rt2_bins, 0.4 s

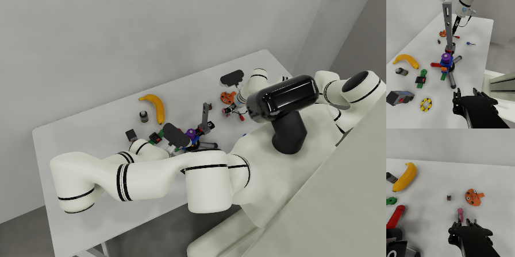R 396 -164 49, 36 0 -93, 0 -100 1, 21. L 230 162 117, 15 -40 -91, -94 -35 0, 44. Camera -176 348 1035, 48 -27 -83, -49 -87 0

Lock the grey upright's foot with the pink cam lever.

0 131 128 120 128 128 128 169 128 128 128 128 128 128 73
